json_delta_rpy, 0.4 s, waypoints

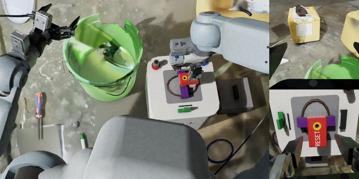R 447 -104 375, 0 2 -100, 96 27 1, 54. L 534 322 519, 92 -27 -30, -28 -96 0, 101. Camera -5 9 1450, 32 5 -95, 16 -99 0

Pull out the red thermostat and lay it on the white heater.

{"right": {"position": {"x": -4.2, "y": 8.4, "z": -0.6}, "rotation": {"roll": 0.3, "pitch": 0.6, "yaw": -0.7}, "grip": 0.54}}
